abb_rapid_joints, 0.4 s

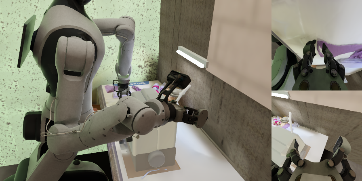R joints -95 -69 150 -119 -13 -47 74, 355 -450 353, 90 36 -26, 38 -93 1, 121. L joints 165 111 -63 -104 175 -7 -33, 291 295 19, -1 -4 -100, 98 -22 0, 20. Camera 2 -1020 713, 25 88 -41, 96 -27 0
T_ROB_R: MoveAbsJ [-94.5,-68.9,149.7,-118.7,-12.9,-47.3,73.6], vmax, fine, tool0;
T_ROB_R: g_MoveTo 120.6;
T_ROB_L: MoveAbsJ [165.4,111.2,-63.4,-104.2,175.3,-7.0,-33.1], vmax, fine, tool0;
T_ROB_L: g_MoveTo 19.9;

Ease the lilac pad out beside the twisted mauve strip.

T_ROB_L: MoveAbsJ [155.9,116.4,-64.7,-111.7,174.5,-3.9,-35.7], vmax, fine, tool0;
T_ROB_L: g_MoveTo 36.5;
